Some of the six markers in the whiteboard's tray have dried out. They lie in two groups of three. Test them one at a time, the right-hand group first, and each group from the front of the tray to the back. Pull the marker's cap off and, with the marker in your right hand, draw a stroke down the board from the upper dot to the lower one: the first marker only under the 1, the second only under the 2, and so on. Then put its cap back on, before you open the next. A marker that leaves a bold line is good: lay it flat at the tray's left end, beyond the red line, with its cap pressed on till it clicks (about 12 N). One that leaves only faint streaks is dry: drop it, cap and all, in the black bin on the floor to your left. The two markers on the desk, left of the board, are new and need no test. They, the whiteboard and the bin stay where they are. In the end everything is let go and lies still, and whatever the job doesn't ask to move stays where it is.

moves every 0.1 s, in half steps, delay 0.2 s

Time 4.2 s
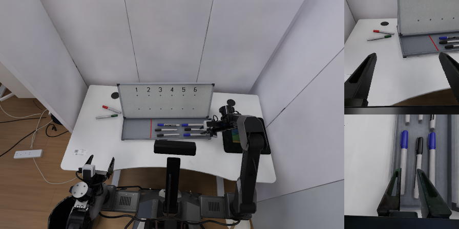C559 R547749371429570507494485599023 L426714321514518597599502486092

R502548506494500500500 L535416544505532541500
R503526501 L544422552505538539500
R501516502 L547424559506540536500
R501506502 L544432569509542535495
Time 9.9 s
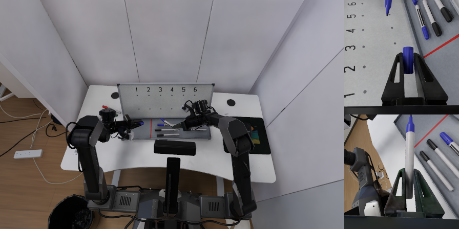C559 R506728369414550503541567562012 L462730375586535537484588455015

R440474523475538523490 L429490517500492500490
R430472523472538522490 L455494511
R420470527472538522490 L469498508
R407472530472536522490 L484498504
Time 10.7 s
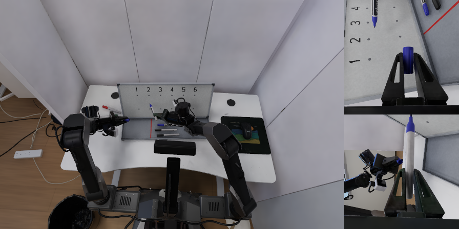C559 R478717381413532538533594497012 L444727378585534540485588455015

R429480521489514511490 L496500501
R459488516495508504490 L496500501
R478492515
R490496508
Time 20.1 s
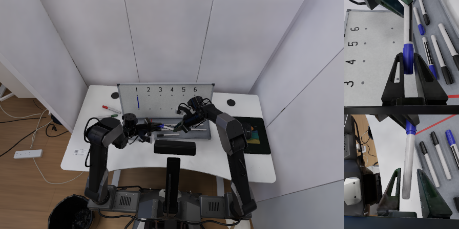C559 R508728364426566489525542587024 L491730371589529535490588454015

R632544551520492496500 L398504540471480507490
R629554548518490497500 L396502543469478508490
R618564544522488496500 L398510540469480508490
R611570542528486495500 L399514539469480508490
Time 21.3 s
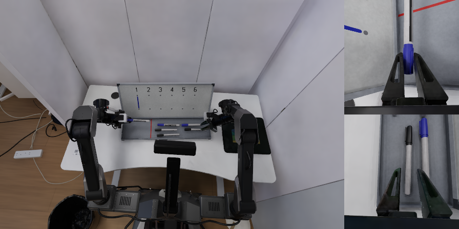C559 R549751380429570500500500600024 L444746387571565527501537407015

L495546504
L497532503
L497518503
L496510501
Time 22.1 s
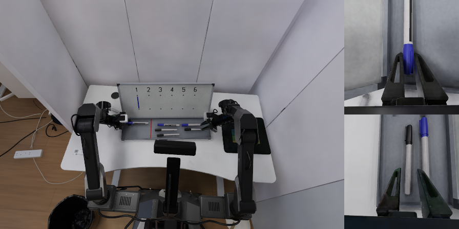C559 R549751380429571500500500600024 L442759389569568523504529404015

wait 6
R503524501 L500500500500500500514
R507546502500504500500 L500500500500500500508
R506552498 L500500500500500500505
R504548494
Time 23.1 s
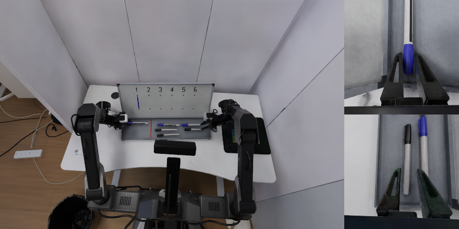C559 R550752381429571501500498600024 L442759389569568524504529404020

R501530497 L501470491
R501518497 L502442482
R500508500 L506418483525510497500
R500506500 L509408486547518494500
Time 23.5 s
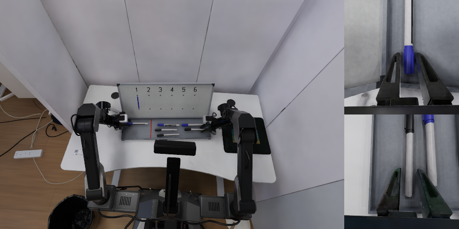C559 R550760380429571501501499600024 L442757388569569523504527404023

R502504499498500501476 L528418478554520494511
R502502499498500501476 L548424475555520493511
R502504499498500501488 L573434467554522494510
R501504497497500499488 L592442462550522496505
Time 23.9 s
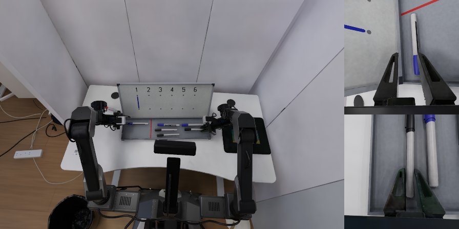C559 R550760380429570501501499600013 L444743386574558534497554416030

R501482497497500499488 L608454458543522494500
R501460497 L614464455541522495500
R477428496488510503490 L602478460531518497500
R452404493476518505490 L591486462523516498500
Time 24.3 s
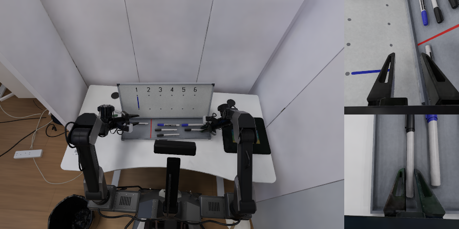C559 R550760379429571499501502600013 L461732381581542542490579440037

R420408482474516506490 L564492473516512498500
R399422473477514507490 L545498478510508498500
R388436467479512506490 L523504487
R387444465481510505490 L513504489
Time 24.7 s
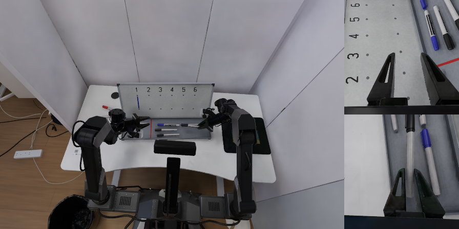C559 R544747378429570497514518597013 L475728376584533542488588454037

R387452465485508506490 L504504494
R389456464487506505490 L504502494
R406464468491504504490 L502502495
R421470475493502505490 L502502495
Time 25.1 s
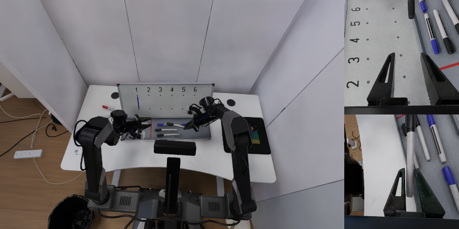C559 R519735370425566493524537590013 L477728375585533542487589456037

R447478484497502503490 L503502497
R466484490
R483488496
R491488499
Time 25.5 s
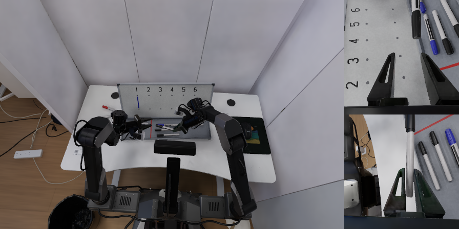C559 R506732365425565490526543587013 L477729375585533541487589456037

R496492501
R496492501
R498492501
R497494499
R497496499
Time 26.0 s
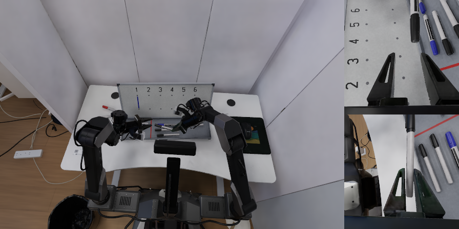C559 R505731365424565491526542587013 L477729375585533541487589456037

R498494501
hold
hold
hold
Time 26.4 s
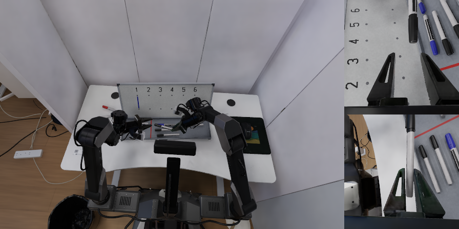C559 R505731365424564491525542587013 L477729375585533541487589456037

hold
L527508492498500501500
L555516481
L557514476
L545510478
L524502491498502501487
L513500495498502501487
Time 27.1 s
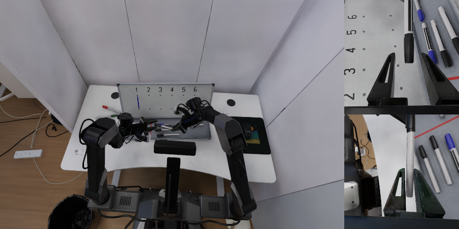C559 R505731365424564491525542587013 L485731373585533541487588455037

L504500499500500500468
L502500499500500500474
L501500502498500501486
L501500502500500500486
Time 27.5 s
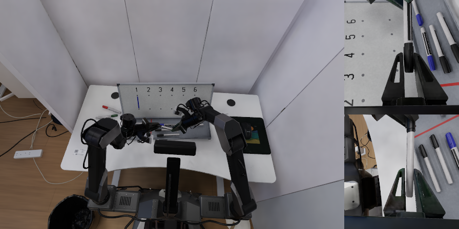C559 R505731365424565491526542587013 L487731371585534541486588455015

L500500500500500500486
R508500499 L493500503
R516500496 L485500506
R517498495 L475500508
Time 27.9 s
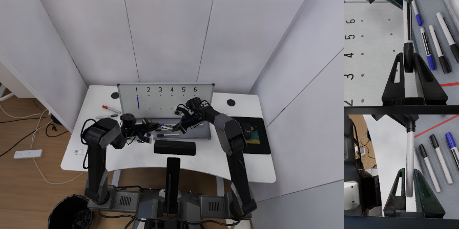C559 R505731365425565491526542587013 L487731371585534540486588455015

R520498496 L465500514
R525502499 L454502520499494503490
R527502498 L444506526500490504490
R531502507481520505490 L398502536500488504490
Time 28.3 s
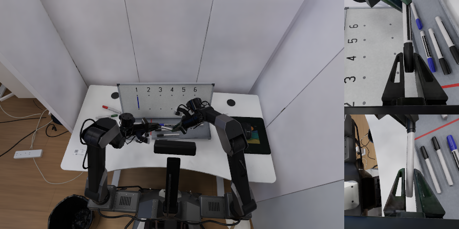C559 R505730364423563491523541588013 L487730370588532536486589456015

R510494513471536518490 L377488525
R500494515469540521490 L374482528501492502490
R497492514469538521490 L391476530504490500490
R487486516471538520490 L426482520504494499490
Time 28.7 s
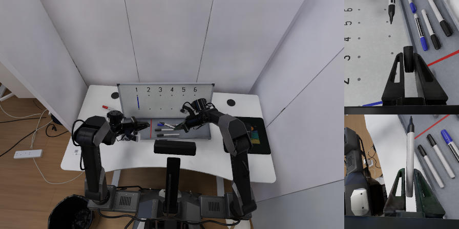C559 R508729367418557497535555576013 L469732373586536537484587453015

R481486518471538520490 L450488515
R471482518472536522490 L473492508
R463482516471536520490 L487494505
R454480520471536520490 L495494504
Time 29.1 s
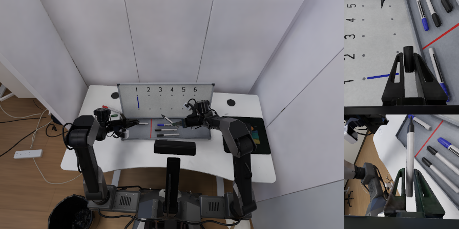C559 R506726371411546509543574552013 L457730376585535539486587453015

R449476522472538522490 L497496503
R439474526474538521490 L496496501
R435476526471536520490 L496496501
R427476528471534520490 L498496501
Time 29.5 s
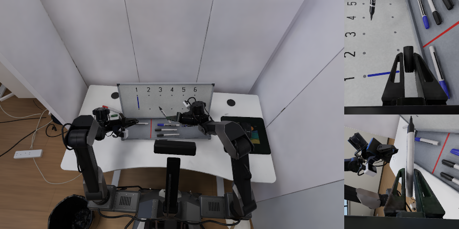C559 R498720377410535526541589521013 L456729377585535540486587453015

R425468534473534519490
R432470529479528517490
R442478523484522513490
R459490516490512506490
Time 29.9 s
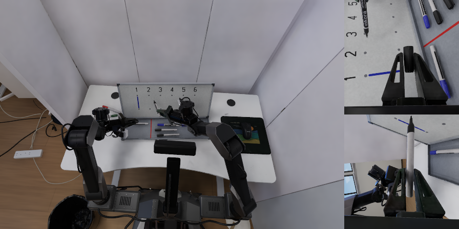C559 R484713384416529545527596488013 L456729377585535540486587453015

R472498511
R488504507
R497506503
R500508500
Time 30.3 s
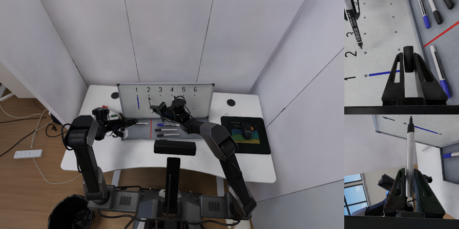C559 R476710387418528550521596481013 L456729377585535540486587453015

R500508500
R500508500
R500508500
R500506500
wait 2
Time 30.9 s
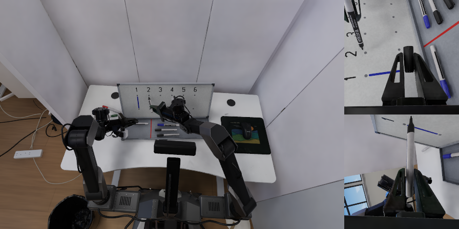C559 R476711388418529550522596480013 L456729377585535540486587453015

hold
R501504513
R503506525
R502510527
R503510525
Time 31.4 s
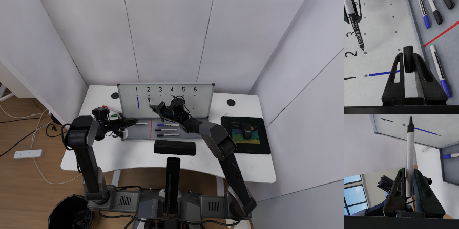C559 R476711389418529550522596480013 L456729377585535540486587453015

R500512511
R502516499
R503536490
R502552484
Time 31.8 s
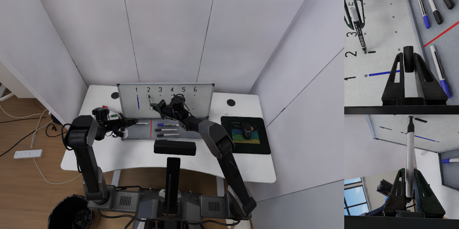C559 R476712392418529550521596480013 L456729377585535540486587453015

R502566478
R501574476
R501576474
R502576473
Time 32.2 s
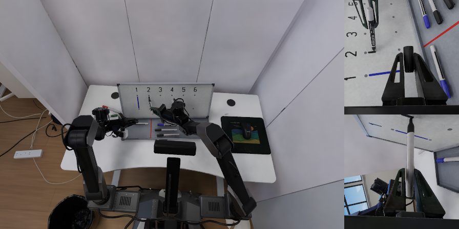C559 R476720389418527550520596482013 L456729377585535540486587453015

R502566478
R502554482
R502534489
R503520492
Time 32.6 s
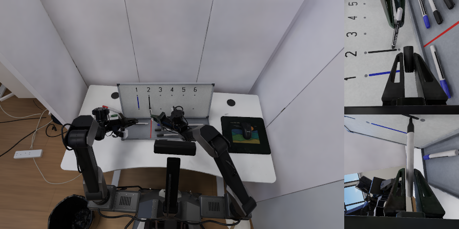C559 R476732385418528550521596481013 L456729377585535540486587453015

R502500478
R502486461
R515484451512484493490
R528482450526466485490
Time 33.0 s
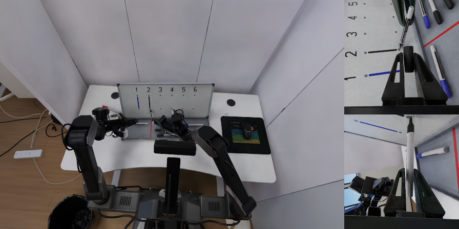C559 R477737382419530550522595479013 L456729377585535540486587453015

R549494466529464480490
R557496476529464480490
R560494479527464481490
R564492482527464481490
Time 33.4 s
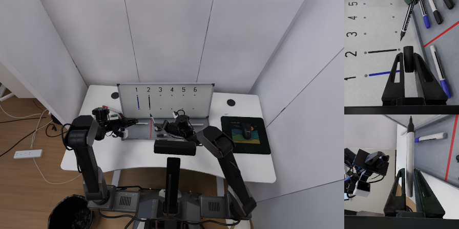C559 R482734373412531536535594504013 L456729377585535540486587453015

R563490486529464480490
R563488490528464478490
R557484493528464478490
R554476496529464482490
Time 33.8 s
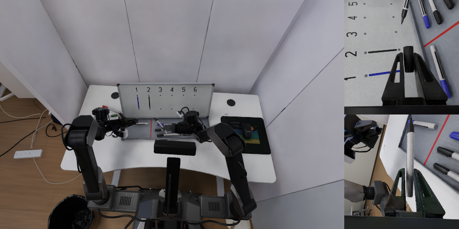C559 R494735368410540517543583535013 L456729377585535540486587453015

R545478495528462483490 L550500496
R542480497527464481490 L601500490499504498490
R529480497527464481490 L620502477500514494490
R520482496527464481490 L605506476500514494490
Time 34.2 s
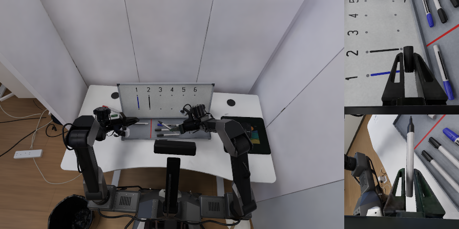C559 R504732366414551502540566564013 L460728378584534542487588454015

R507486497522470485490 L570514481497510497490
R499492498516476487490 L547514484497510497490
R496494500512484491490 L522510491497504497490
R495496498509490494490 L509506496
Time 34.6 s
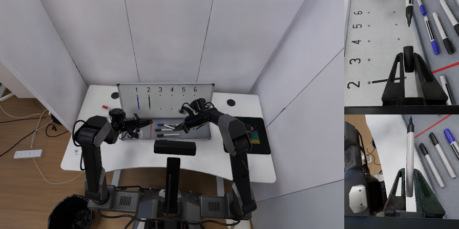C559 R508729365421561493529548583013 L477728375588531537487589456015

R497498497506494498490 L505506496
L504504499
L504504499
L504504499
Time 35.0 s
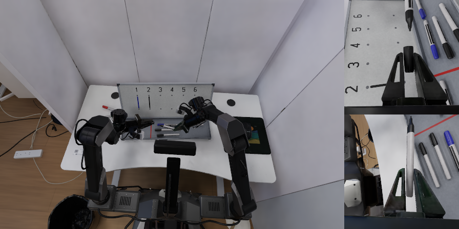C559 R508728365424565491526542587013 L478728375588530536488589456015

L504502499
hold
hold
hold
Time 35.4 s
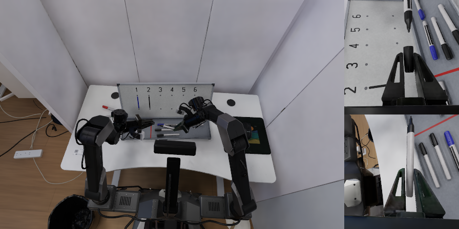C559 R508728365424565491526542587013 L479729374588531535488588455015

hold
L502502495501502502490
L505504490
L509506490
L514506492
L519504493
L520502492
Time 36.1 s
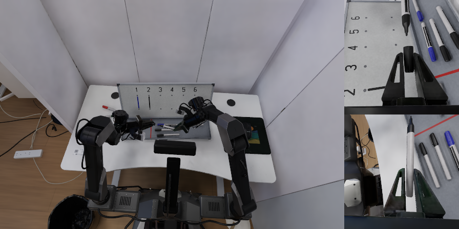C559 R508728365424565491525542587013 L480729373588531535487588455015

L529500491
L535498491
R496498501 L540496487
R494498502 L540496487
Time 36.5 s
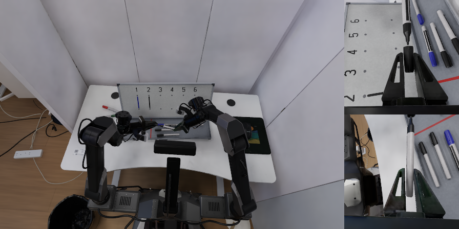C559 R508729365425565491526542587013 L484730372588531536487588455015

R487500505 L534498489
R481500507 L531500490
R479500506 L528500489
R475496503 L534496482502508499490
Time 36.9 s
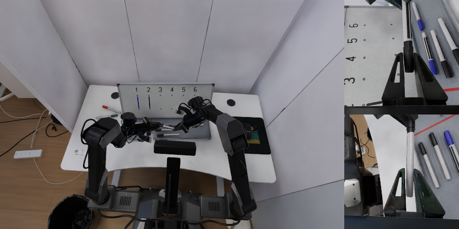C559 R507729365425566491527542587013 L489730371587532538487588454014

R475494501 L532492479501512497490
R476492499504496505490 L530490478500514496490
R476492499504496505490 L527490476502514495490
R476492499505496507490 L527488476502514495490
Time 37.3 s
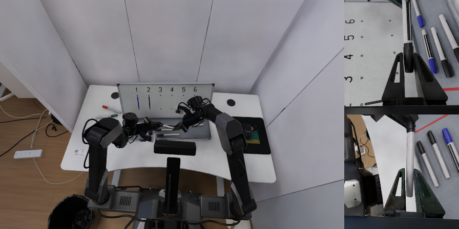C559 R507730366426567491529543586013 L490731373585534540487587453014

R476492499505496507490 L525490477502514495490
R476494499505496507490 L527490476500514496490
R476492499505496507490 L525488477502514495490
R476492499505496507490 L525488477502514495490
